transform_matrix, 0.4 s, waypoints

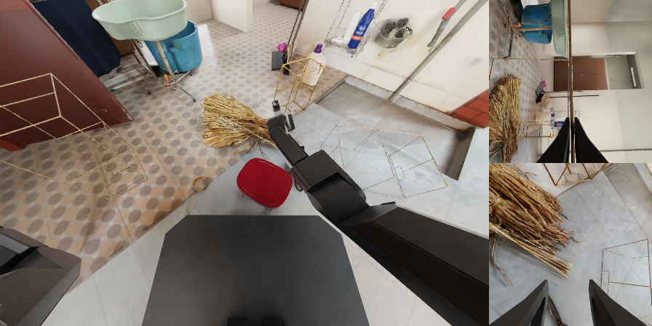R 707 -165 278, 59 -41 -69, -3 -87 49, 39. L 456 678 538, 100 -8 3, -3 0 100, 4. Base. Camera 218 26 773, 50 1 -87, 0 -100 -1
right matrix: 0.806 -0.034 0.591 0.707 0.265 -0.872 -0.411 -0.165 0.530 0.488 -0.694 0.278; gripper: 0.039
left matrix: 0.077 -0.028 0.997 0.456 0.997 -0.001 -0.077 0.678 0.003 1.000 0.028 0.538; gripper: 0.004
base: 0.000 0.000 0.000

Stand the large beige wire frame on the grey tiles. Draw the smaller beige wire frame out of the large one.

right matrix: 0.806 -0.033 0.591 0.707 0.266 -0.872 -0.410 -0.165 0.529 0.488 -0.694 0.278; gripper: 0.040
left matrix: 0.086 -0.030 0.996 0.456 0.996 -0.005 -0.086 0.679 0.007 1.000 0.030 0.463; gripper: 0.000
